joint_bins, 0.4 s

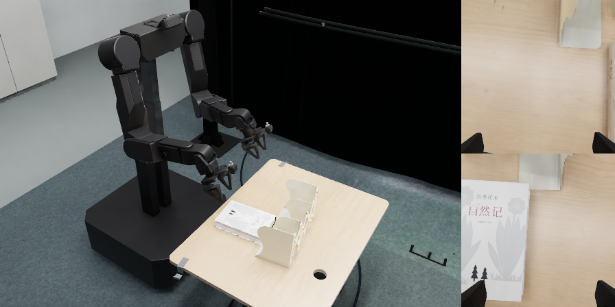R joints -20 9 1 -82 -11 10 71, 632 -235 226, 51 8 -86, 17 -99 1, 72. L joints 19 7 -24 83 -8 35 -75, 598 71 228, 51 10 -85, 17 -98 -1, 73. Torso joints 60. Base. Camera 1371 -1245 1259, -48 67 -56, 82 58 0

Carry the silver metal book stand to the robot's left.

128 128 128 128 128 128 128 185 128 128 128 128 128 128 128 185 128 144 127 128
